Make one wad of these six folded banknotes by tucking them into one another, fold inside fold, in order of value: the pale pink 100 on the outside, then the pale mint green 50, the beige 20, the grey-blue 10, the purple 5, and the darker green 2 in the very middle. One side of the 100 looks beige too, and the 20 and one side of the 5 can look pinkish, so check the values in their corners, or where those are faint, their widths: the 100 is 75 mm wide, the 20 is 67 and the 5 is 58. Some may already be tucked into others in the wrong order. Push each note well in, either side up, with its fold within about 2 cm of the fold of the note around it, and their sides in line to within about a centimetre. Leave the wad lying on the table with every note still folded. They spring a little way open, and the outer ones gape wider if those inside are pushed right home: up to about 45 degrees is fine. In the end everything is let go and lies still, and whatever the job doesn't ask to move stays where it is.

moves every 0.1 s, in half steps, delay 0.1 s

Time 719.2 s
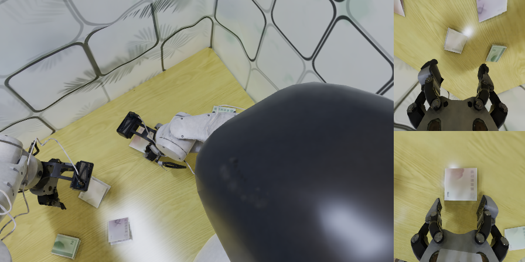C570 R467760337463590521548500588088e570694325 L416736299524597498489501401086e426622247

R515478494
R526462490
R544448500500498500500
R560444508500494500500
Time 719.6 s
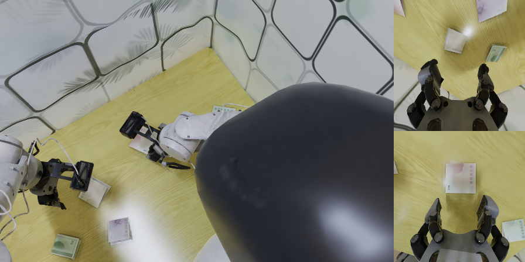C570 R471755335463591520548500588089e574693327 L416736299524597498489501401086e426622247

R566458523502494501500
R565474528502492501500
R568484527500494500500
R543490517
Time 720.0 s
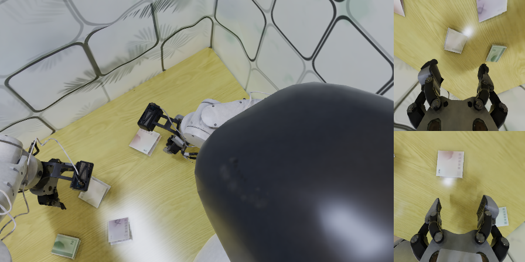C570 R484748339462591518543500590089e587689332 L416736299524597498489501401086e426622247

R542494519500496500500
R555494522500492500500e560474508
R571496533502494501500e573468508
R545496521
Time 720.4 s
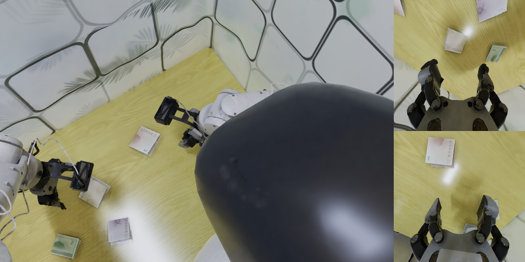C570 R495746343461591516539501592089e598686333 L416736299524597498489501401086e426622247

R546502520501496498500
R556502520500494500500
R570504531500496500500
R546502520
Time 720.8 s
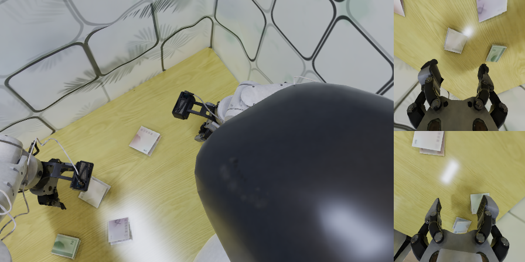C570 R505747348460590514534500594089e609681333 L416736299524597498489501401086e426622247

R548506521501496498500
R556510520500492500500
R571514530500494500500
R546510520
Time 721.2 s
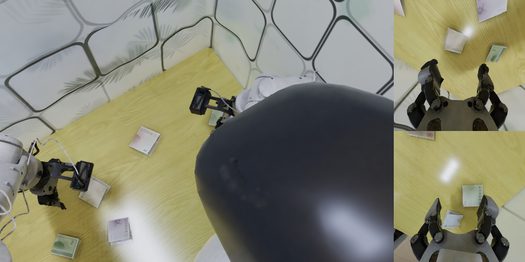C570 R516748352458590512530501596089e618676331 L416736299524597498489501401086e426622247

R540512517501498498500
R539512516
R543514520500498497500
R534512515
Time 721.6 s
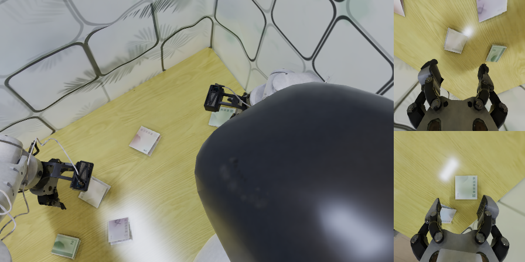C570 R524750355458590511527500596089e625672329 L416736299524597498489501401086e426622247

R527508514
R521506509500500500500
R516506508
R516506508500498500500
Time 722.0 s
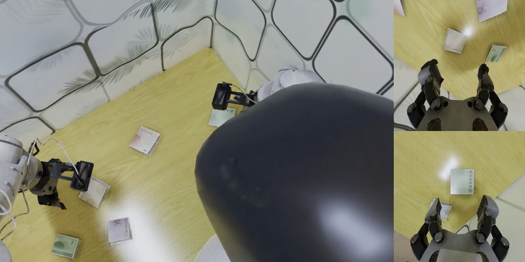C570 R529752357458590510525501597089e627670328 L416736299524597498489501401086e426622247

R515506507
R516506508
R516506506
R512504505
